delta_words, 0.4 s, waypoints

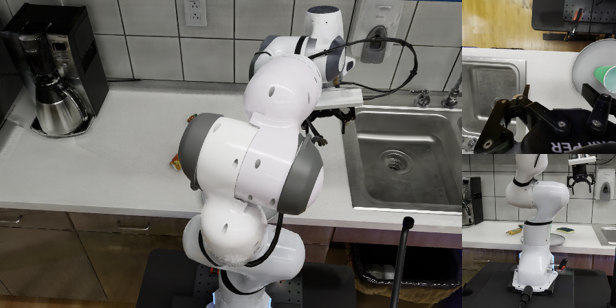R 245 839 848, 14 98 -13, -99 14 0, 88. Camera 1121, 0 73 68, 100 0 0

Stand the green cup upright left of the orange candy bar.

R left 9 down 16 away 1 tipnear 4 cw 10 tipleft 6
